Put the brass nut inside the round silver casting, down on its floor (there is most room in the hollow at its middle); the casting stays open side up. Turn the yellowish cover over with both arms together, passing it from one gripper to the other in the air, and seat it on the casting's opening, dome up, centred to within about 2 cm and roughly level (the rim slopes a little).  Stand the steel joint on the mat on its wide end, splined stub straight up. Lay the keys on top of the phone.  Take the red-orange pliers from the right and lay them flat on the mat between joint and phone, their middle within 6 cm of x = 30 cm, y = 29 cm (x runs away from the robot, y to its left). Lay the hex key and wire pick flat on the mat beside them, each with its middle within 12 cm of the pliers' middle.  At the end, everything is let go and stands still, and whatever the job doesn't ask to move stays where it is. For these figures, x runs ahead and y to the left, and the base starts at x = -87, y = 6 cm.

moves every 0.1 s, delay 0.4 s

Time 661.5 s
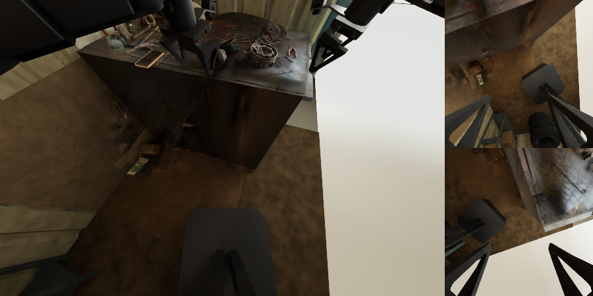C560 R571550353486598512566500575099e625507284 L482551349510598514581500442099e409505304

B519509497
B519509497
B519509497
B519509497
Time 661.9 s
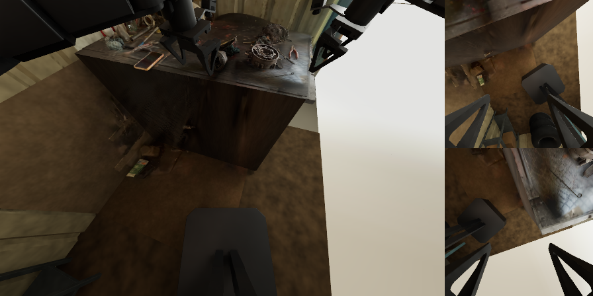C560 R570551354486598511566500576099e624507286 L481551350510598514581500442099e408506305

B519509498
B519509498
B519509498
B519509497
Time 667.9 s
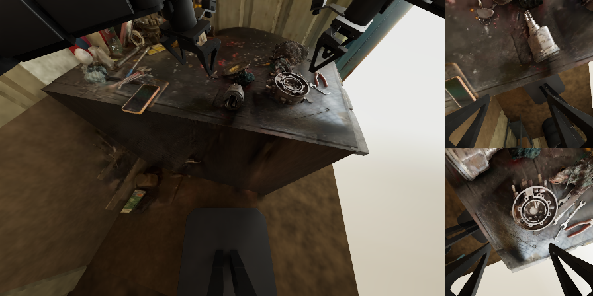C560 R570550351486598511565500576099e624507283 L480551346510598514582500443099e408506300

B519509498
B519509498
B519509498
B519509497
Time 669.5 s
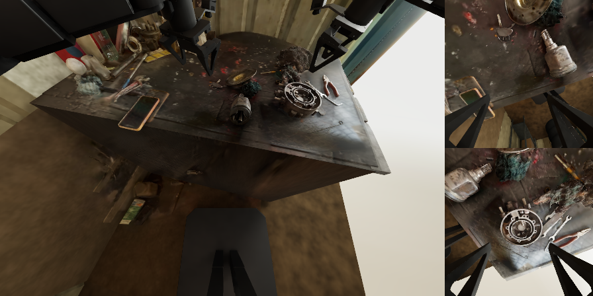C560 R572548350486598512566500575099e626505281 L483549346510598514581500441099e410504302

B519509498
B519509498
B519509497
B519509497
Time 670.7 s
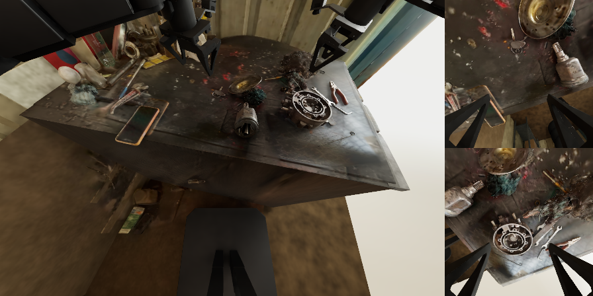C559 R571550352486598512566500575099e624507283 L481551348510598514581500441099e408506304

B519509498
B519509498
B519509498
B514507498
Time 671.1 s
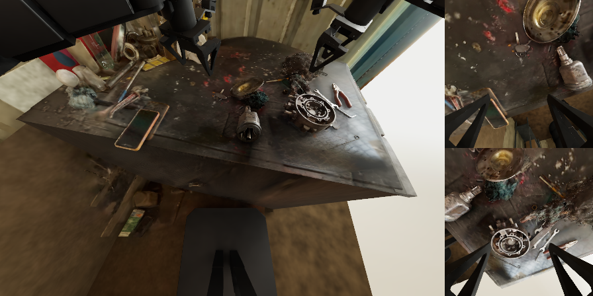C560 R570551352486598511564500577099e625507284 L481551346510598514582500443099e409506299

B510505499
B505504499
hold
hold
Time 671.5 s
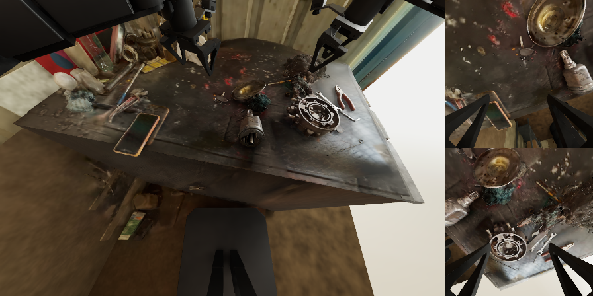C560 R569550356486598512566500575099e623507286 L479551351510598514581500442099e407506306

hold
hold
hold
L501501500500502501462
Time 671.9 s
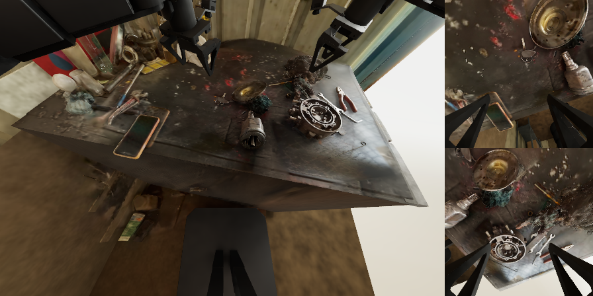C560 R571548350486598511565500576099e626505282 L482549345510598514582500442099e410504299

L502502501500505501462
L503506502500510501476
L504510504499514502500e506485500
L505514505499516502500e509483502
L501510508501517505500
L504505509501517503500
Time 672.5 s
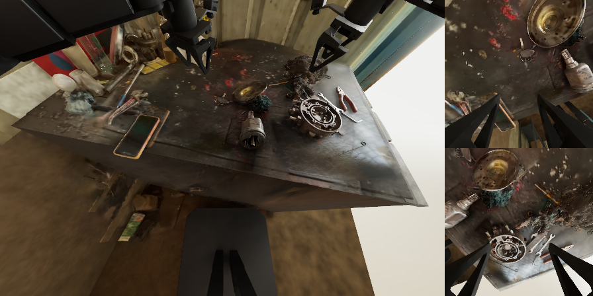C560 R571548350486598511565500576099e626505282 L483549345511598514576501435058e410503299

L507510508501518503500
L509513507500519503500e518487507
L508515506499518503500e520484507
L504511508500518505500
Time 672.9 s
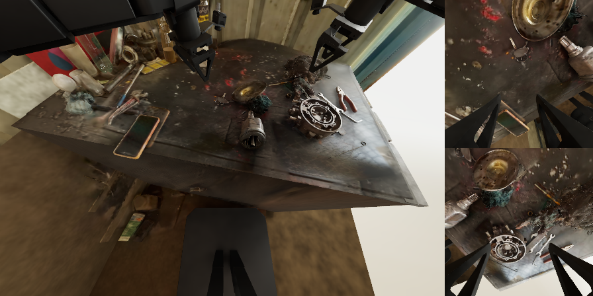C560 R571548350486598511565500576099e626505282 L484554346511599510557502418061e412500300

L507505510502518503500
L507509509501517503500
L508513507500518503500e524492509
L508515507500518503500e526492509
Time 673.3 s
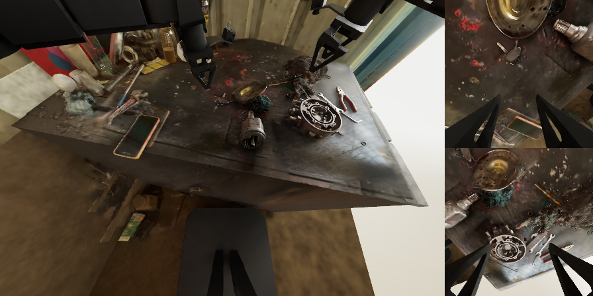C560 R571548350486598511565500576099e626505282 L487560347510599506526503404061e418498303

L505513508501518505500
L508506510502518502500
L509508509501518502500
L510511507500518503500
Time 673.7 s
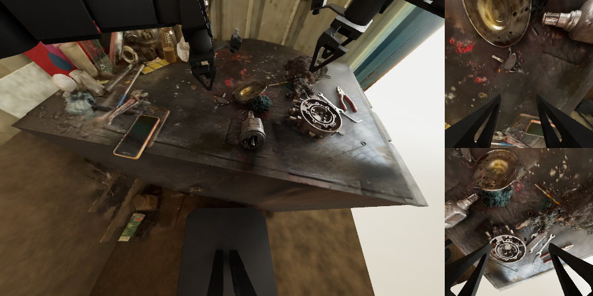C560 R571548350486598511565500576099e626505282 L489566348508600502502502400061e424498305

L512514506499519502500
L512514506499519501500
L512512507500517501500
L512511505499516501500
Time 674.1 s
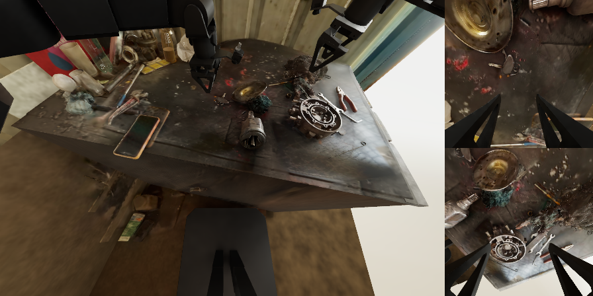C560 R571548350486598511565500576099e626505282 L491568351505600503473504404061e431499308

L513510504499515500500
L513508503499511499500
L512507501498509498500e512515504
L509506502500510500500e514503503
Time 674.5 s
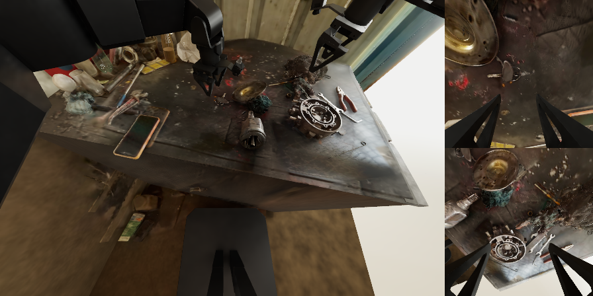C560 R571548350486598511565500576099e626505282 L492573353501600502447502415061e438504311

L512505500499510499500
L512501499499508500500
L512497497500508500500e513487500
L509497500502509502500
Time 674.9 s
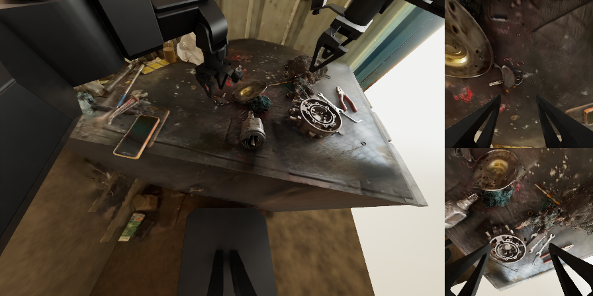C560 R571548350486598511565500576099e626505282 L494577355501600500434501425061e443509313

L507498497501506501500
L509499496500504500500
L508499497
L507499498
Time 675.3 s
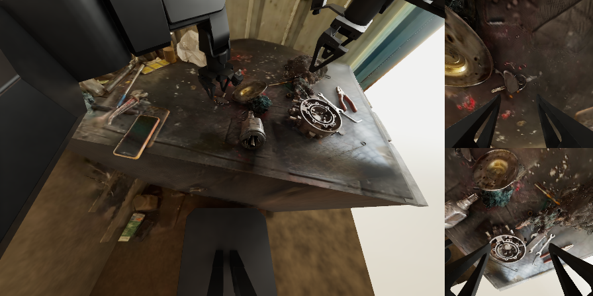C560 R571548350486598511565500576099e626505282 L495578355500600500428500430061e446508313

L507499498
L506499498
L505499498
L503499499
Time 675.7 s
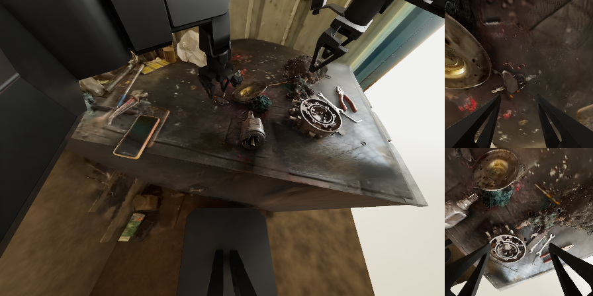C560 R571548350486598511565500576099e626505282 L496578355500600500427500432061e447507313

L502499500
hold
hold
hold
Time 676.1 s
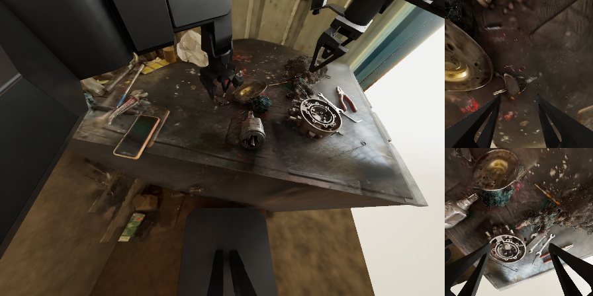C560 R571548350486598511565500576099e626505282 L497578354500600500426500433061e448507313

hold
L501504500
L501508500
L501511500
L501515498e506493500
L500517497e508491500
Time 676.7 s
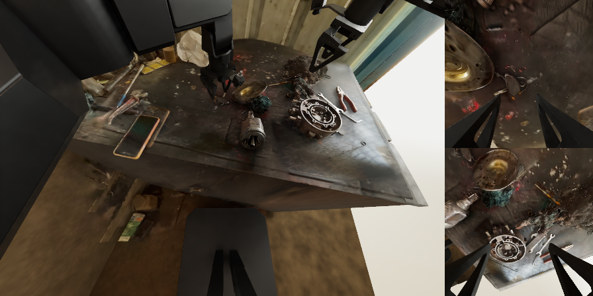C560 R571548350486598511565500576099e626505282 L497578355500600500426500433061e448507313

L493511499500500504500
L496502504
L498503502e506488499
L497506501e509487499
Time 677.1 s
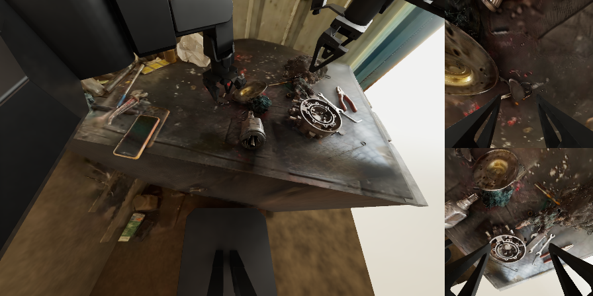C560 R571548350486598511565500576099e626505282 L499584353501600498426500433061e449507313

L492503503501500504500
L496502502
L497504501
L497503501e506492499
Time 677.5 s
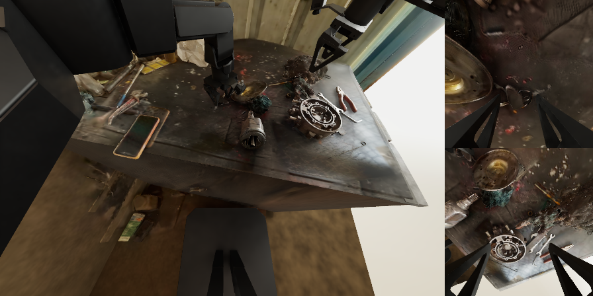C560 R571548350486598511565500576099e626505282 L499586354502600499426501433061e451505313

L496503501e505492499
L495499502
L497500501
L496500502
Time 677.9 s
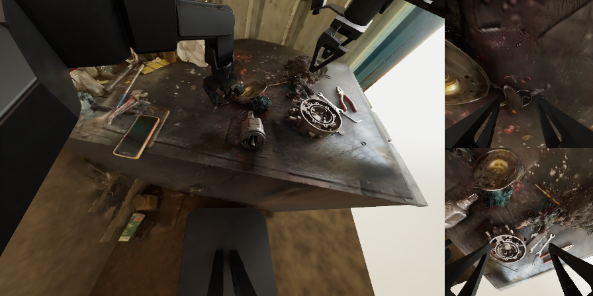C560 R571548350486598511565500576099e626505282 L499587354502600499426501433061e453503313

L496500501
L498499502
hold
hold
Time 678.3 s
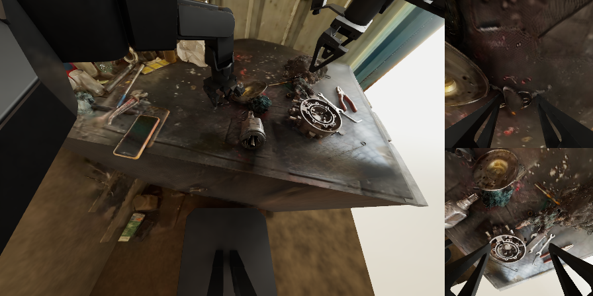C560 R571548350486598511565500576099e626505282 L499587354501600499426500433061e454502313

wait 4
L499500500500500500460
L500500500501500500460
L499500500500500500460
L500500498499500499460
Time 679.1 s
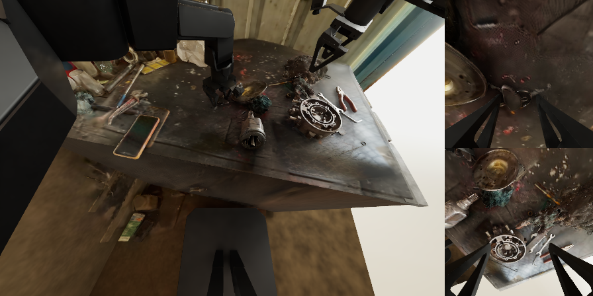C560 R571548350486598511565500576099e626505282 L498587354500600499426500433061e454502313

L498500501501500500460
L499500500500500500460
hold
hold
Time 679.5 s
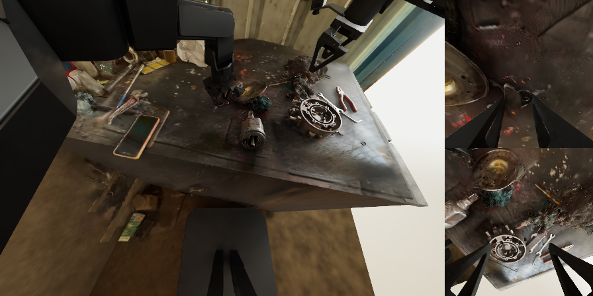C560 R571548350486598511565500576099e626505282 L498587354501600500426500433044e454502313

hold
hold
L497499499
L495499498
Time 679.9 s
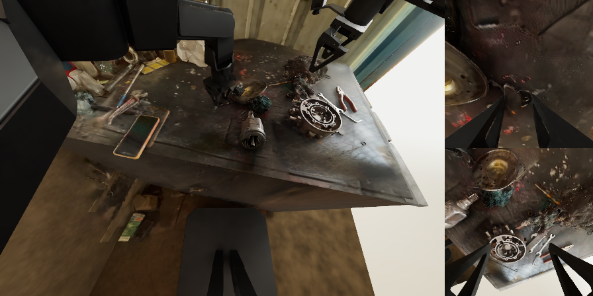C560 R571548350486598511565500576099e626505282 L498587354501600500426500433044e454502313

L485489493
L474478490e474474492
L468473487501496500490e467468489
L466475486502495502490
L472486484500496501490
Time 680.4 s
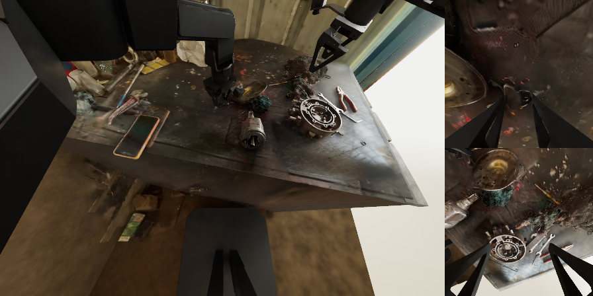C560 R571548350486598511565500576099e626505282 L497587353500600499425500434044e451499312

L470496480499494501490
L469498480500492501490
L465498478499491501490
L463499478499490501490e458499485
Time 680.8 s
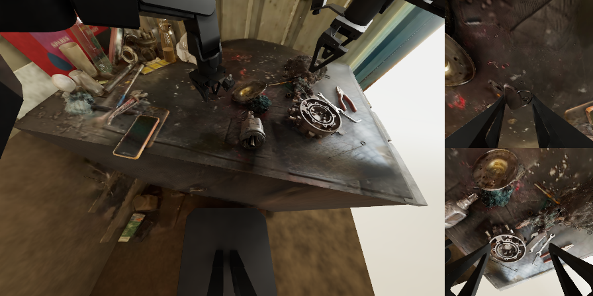C560 R571548350486598511565500576099e626505282 L486577347501600500430500429044e440491308

L465499477500490500490e455504484
L469500477499490498490
L470501474498491499490
L468500476499491500490e460507479
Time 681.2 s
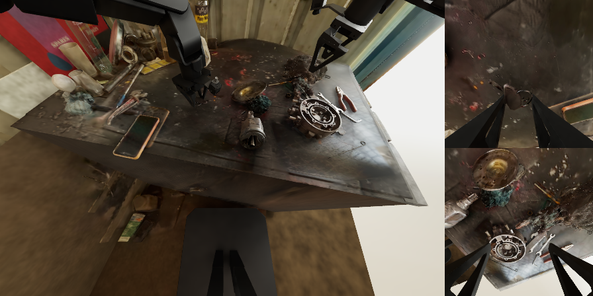C560 R571548350486598511565500576099e626505282 L474576340498600501440499420044e428487303

L467498477500490500490e455511476
L470499478500489497490
L472504473498491498490
L471502473498491499490
